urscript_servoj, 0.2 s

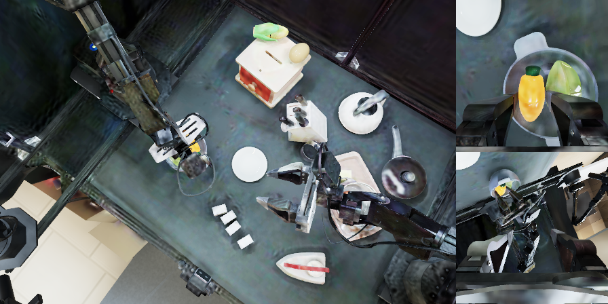R joints -2 -7 41 -52 -26 68, -60 -11 218, -31 90 -31, -90 -17 41, 61. L joints -23 -9 50 17 45 -16, -55 226 55, 16 -15 -97, -93 32 -20, 32. Camera -189 9 875, 21 14 -97, 58 -82 0
servoj([-0.0333, -0.1135, 0.7149, -0.9029, -0.4478, 1.1818]) # right
rq_move(0) # right
servoj([-0.4051, -0.1570, 0.8802, 0.2943, 0.7908, -0.2857]) # left
rq_move(120) # left

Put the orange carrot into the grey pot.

servoj([-0.4044, -0.1225, 0.8822, 0.3099, 0.7707, -0.2957]) # left
rq_move(255) # left
